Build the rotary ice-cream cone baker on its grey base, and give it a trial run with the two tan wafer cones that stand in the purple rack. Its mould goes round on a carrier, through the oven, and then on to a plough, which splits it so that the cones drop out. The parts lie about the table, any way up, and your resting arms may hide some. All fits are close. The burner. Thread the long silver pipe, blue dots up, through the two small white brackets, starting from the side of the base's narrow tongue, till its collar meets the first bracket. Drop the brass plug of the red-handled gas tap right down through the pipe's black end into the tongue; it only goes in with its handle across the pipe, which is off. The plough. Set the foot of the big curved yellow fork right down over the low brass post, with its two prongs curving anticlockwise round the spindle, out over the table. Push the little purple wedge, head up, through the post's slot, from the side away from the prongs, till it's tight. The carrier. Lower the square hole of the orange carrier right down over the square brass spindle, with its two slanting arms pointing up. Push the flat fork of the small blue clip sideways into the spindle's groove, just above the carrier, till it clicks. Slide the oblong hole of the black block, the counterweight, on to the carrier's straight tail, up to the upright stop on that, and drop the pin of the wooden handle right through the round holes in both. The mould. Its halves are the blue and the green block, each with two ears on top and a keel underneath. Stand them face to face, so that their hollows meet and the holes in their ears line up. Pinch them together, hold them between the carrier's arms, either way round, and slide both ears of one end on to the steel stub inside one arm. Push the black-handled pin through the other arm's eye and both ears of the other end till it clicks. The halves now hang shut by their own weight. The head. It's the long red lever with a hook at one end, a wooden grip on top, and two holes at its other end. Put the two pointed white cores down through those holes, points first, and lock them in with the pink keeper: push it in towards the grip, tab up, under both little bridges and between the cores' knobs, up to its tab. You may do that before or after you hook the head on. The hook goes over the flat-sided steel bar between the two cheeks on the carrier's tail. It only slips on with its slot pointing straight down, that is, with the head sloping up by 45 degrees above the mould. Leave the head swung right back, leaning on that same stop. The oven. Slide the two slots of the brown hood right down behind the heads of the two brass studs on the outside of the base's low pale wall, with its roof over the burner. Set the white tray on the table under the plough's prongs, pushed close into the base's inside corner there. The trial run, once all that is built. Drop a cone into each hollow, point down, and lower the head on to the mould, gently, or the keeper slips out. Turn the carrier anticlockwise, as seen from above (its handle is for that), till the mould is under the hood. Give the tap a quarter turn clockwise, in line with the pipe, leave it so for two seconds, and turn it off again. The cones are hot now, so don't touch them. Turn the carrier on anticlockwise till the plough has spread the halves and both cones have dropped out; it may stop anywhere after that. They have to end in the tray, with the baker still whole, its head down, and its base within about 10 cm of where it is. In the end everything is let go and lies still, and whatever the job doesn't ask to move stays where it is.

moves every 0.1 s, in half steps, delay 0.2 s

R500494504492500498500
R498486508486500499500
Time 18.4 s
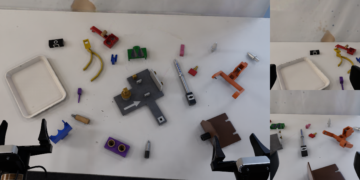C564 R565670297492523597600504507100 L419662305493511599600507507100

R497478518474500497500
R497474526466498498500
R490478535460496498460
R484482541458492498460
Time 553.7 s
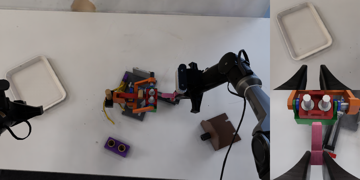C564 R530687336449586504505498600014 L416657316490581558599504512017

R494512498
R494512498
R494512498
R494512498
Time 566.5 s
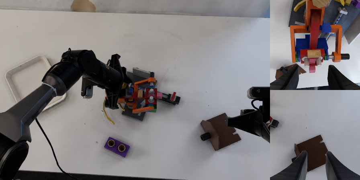C564 R573658309504582557600499494024 L491676336550586508501490599039

R524498491506510496500 L512520501
R522496491506510496500 L512522499
R522496491506510496500 L512524497
R522496491506510496500 L510526497
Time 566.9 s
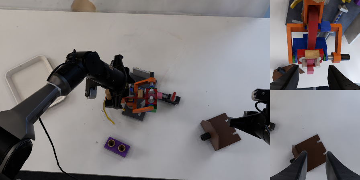C564 R574657308506581558599500490024 L493677337551586510500489599039

R522498491504510496500 L506522498
R522498493504508496500 L504518496
R520498493504506494500 L502516496
R518498493504504494500 L502516494
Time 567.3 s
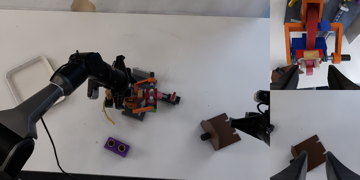C564 R575657307508581559599500486024 L494679337551586510500489599039

R516498495504504494500 L502516494
R516498497504504494500 L502516496
R516498497502504494500 L502514496
R514498497502504496500 L502514494
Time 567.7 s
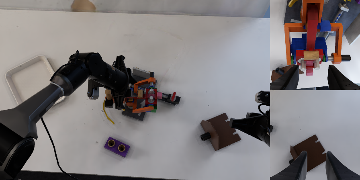C564 R576657307509580559599500485024 L494679337551586510500489599039

R514498495502502496500 L502514496
R514498495502502494500 L502514496
R514498497502502494500 L502514496
R512498497502502496500 L502514496
R512498495 L502514496
R512498495 L502512496
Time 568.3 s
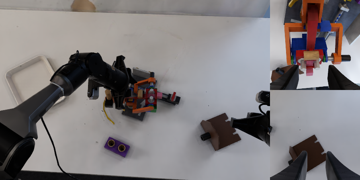C564 R576657307509580559599500485024 L495679337551586510500489599039

R514498497502502494500 L500508496
R512500495502502494500 L500504498
R512498495
R512498497
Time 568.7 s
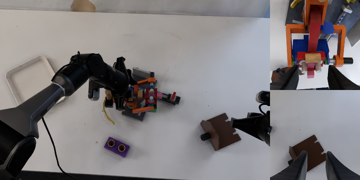C564 R576657307509580559599500485024 L495681337551586508499491600039

R514498497
R514498495 L508516502
R514498495 L516528503
R512498497 L516528503
R512498497 L514526503
R512498495 L512522503
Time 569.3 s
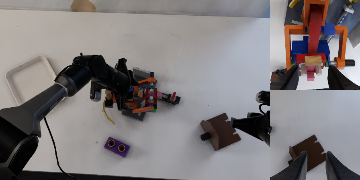C564 R576657307509580559599500485024 L497684337551586508499491600039

R514498495 L512520501
R514498497 L512518501
R512498497 L510516501
R512498495 L508514502
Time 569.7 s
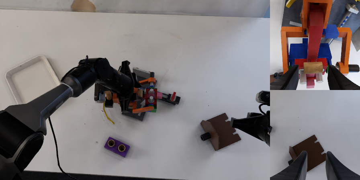C564 R576657307509580559599500485024 L499688337551586508499491600039

R514498495 L508512502
R514498497 L506510502
R512498497 L506510502
R512498495 L504506502
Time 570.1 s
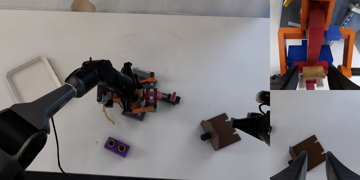C564 R576657307509580559599500485024 L500690338551586508499491600039

R514498495
R514498497
R514498497
R512498497
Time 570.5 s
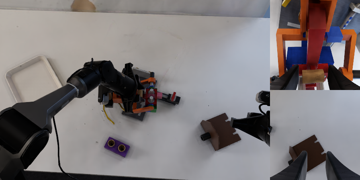C564 R576657307509580559599500485024 L500691338551586508500491600039

R512498497
R512500495
R514498495
R514498497
R514498497
R512498495
R512500495
R512498497
R514498495 L500498500500500500494
R514498495 L500498500500500500494
R514498497 L500500500500500500488
R512498497 L500498500500500500488
R512498495 L500498500500500500488
R512498495 L500500500500500500488
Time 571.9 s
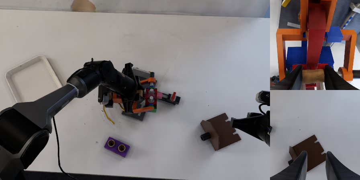C564 R576657307509580559599500485024 L500691338551586508500491600028

R514498497 L500498500500500500494
R514498497 L500498500500500500494
R514498495 L498494500500500498494
R512498497 L496490500500500496504
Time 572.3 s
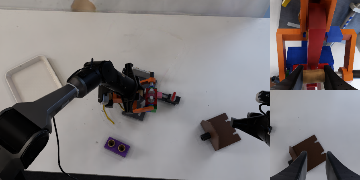C564 R576657307509580559599500485024 L500691338551586508500491600027

R512500497 L492486500500500494500
R512498497 L488480501498498492500
R514498495 L480470501499498488500
R514498495 L476464501499500484500
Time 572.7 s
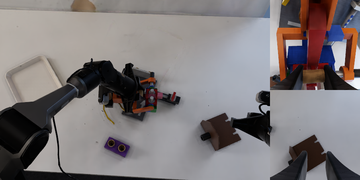C564 R576657307509580559599500485024 L500691338552585508500491600027

R514498497 L470460504501500482500
R512498497 L466462502499500484500
R512498497 L464466504499500484500
R512498495 L462470502499500484500
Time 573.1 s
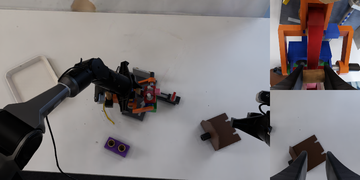C564 R576657307509580559599500485024 L498686338560580507499492600027

R514498495 L460474502501500484500
R514498497 L456478504501498484500
R514498497 L456482504501498486500
R512498495 L454486504499500486500
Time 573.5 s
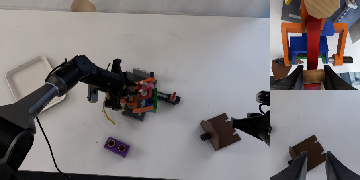C564 R576657307509580559599500485024 L493682338567574507498492600027

R512498495 L454490504499498486500
R512500497 L454494502501496486500
R514498497 L454500502501496486500
R514498495 L456502502501496486500
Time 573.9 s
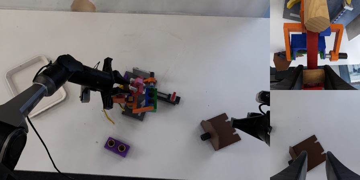C564 R576657307509580559599500485024 L488680339573568507497493600027

R514498495 L466504502500496492500
R512498497 L470506502500496494500
R512498497 L472508501500496494500
R512498497 L470508502500496494500
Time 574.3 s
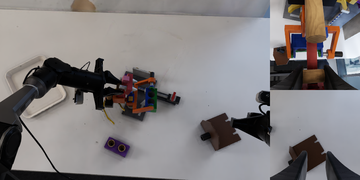C564 R576657307509580559599500485024 L483680339578562508494494600027

R514498495 L474508501
R514498495 L476510501500496496500
R514498497 L476510501500496494500
R512498497 L480510501
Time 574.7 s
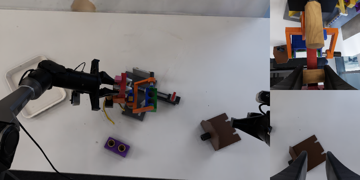C564 R576657307509580559599500485024 L480681339580560509494493600027

R512498497 L484508501
R512498495 L486508503498498496500
R514498495 L488508503
R514498495 L490506503
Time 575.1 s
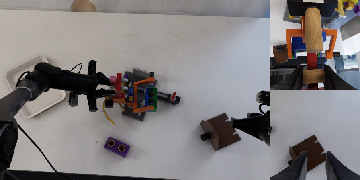C564 R576657307509580559599500485024 L479681339581558510493493599027

R514498497 L492506500
R512498497 L492506500
R512498497 L492506500
R512498495 L492504502
